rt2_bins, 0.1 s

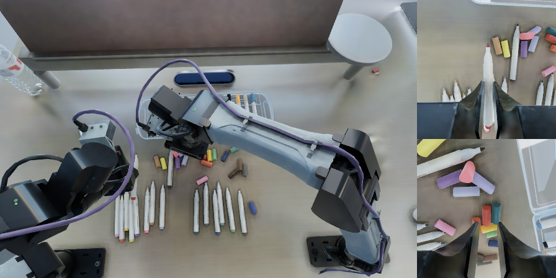R 273 20 43, 9 21 -97, 94 -34 2, 23. L 206 180 97, 60 -21 -77, -1 -97 25, 11. Camera 80 4 646, 35 -3 -94, -5 -100 1

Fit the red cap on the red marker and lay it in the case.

0 126 128 124 126 130 128 205 128 128 128 128 128 128 255
